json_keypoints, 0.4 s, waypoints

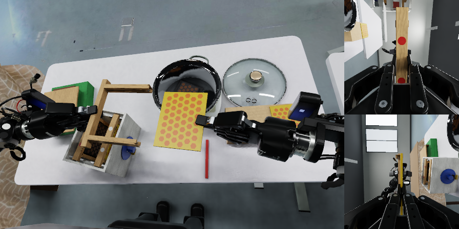R 319 -172 332, 25 97 -8, -1 -8 -100, 5. L 338 89 318, 21 -97 8, 0 8 100, 21. Camera 166 -195 726, 38 20 -90, 10 -98 -18
{"right": {"points": [289.2, -287.6, 341.6, 318.8, -170.7, 344.7, 318.6, -172.6, 320.2]}, "left": {"points": [312.2, 205.9, 308.6, 338.0, 90.7, 338.4, 337.8, 87.4, 298.0]}}

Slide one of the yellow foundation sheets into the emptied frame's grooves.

{"right": {"points": [293.0, -273.0, 346.8, 321.7, -156.1, 348.1, 321.9, -157.6, 328.2]}, "left": {"points": [311.6, 205.4, 308.7, 337.4, 89.4, 328.0, 337.3, 87.8, 308.1]}}
